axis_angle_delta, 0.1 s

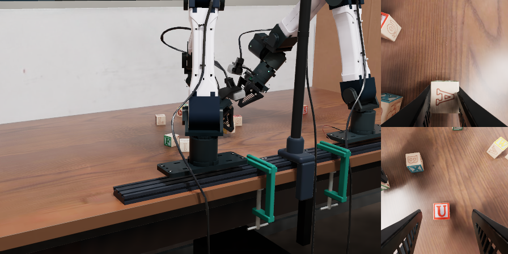R 377 -118 79, 28 57 -77, 92 -39 5, 64. L 280 -6 33, -1 -59 -81, -100 1 0, 29. Camera -897 812 408, 83 -49 -26, -51 -86 0

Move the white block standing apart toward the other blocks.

right position: 0.0 0.0 0.0; gripper: 6.4
left position: 0.4 -0.6 0.7; rotation: -0.95 -0.31 -0.02 1.5; gripper: 2.4
